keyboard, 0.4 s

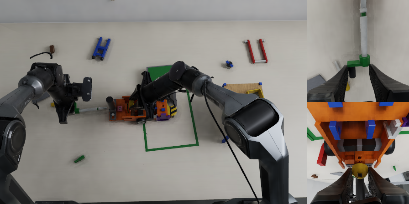R -64 785 343, -66 75 -6, 8 -1 -100, 30. L -276 803 338, -1 100 0, 8 0 -100, 39. Camera 850, 0 91 41, 100 0 0

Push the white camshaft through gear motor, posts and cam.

R> d1 w1 i1 e1 l8 x30 L> x39
